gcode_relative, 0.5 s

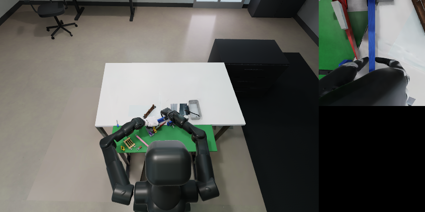R 584 -29 57, -6 15 -99, 92 39 1, 12, tips 3 95 165, 2 129 183, -10 96 122, -27 101 119, -48 106 117. L 482 48 85, 0 -4 -100, 41 -91 4, 14, tips -4 107 162, -3 143 171, 7 110 114, 24 113 115, 42 111 114. Camera -88 40 1249, 56 -3 -83, -4 -100 1

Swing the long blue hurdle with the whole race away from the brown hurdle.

T1 G91 G1 X-16.2 Y-8.7 Z-0.8 A-0.1 B0.2 C-6.7 S0.0
T2 G91 G1 X-5.5 Y-1.0 Z0.0 A-0.2 B0.2 C-4.9 S0.0
